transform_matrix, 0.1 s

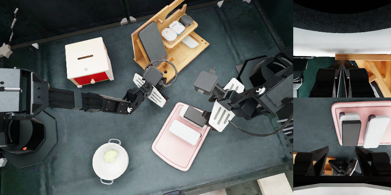R -72 -171 112, 25 27 -93, -70 71 2, 54. L 90 -80 23, 48 -77 -42, 85 53 -1, 0. Camera -181 22 665, 32 -3 -95, -22 -97 -5
right matrix: -0.671 -0.699 0.248 -0.072 -0.645 0.715 0.270 -0.171 -0.365 0.021 -0.931 0.112; gripper: 0.054
left matrix: -0.227 0.848 0.479 0.090 0.351 0.530 -0.772 -0.080 -0.908 -0.006 -0.418 0.023; gripper: 0.000

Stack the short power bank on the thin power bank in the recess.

right matrix: -0.656 -0.715 0.240 -0.082 -0.660 0.698 0.277 -0.164 -0.366 0.023 -0.930 0.113; gripper: 0.055
left matrix: -0.245 0.843 0.478 0.091 0.396 0.537 -0.745 -0.069 -0.885 0.007 -0.466 -0.001
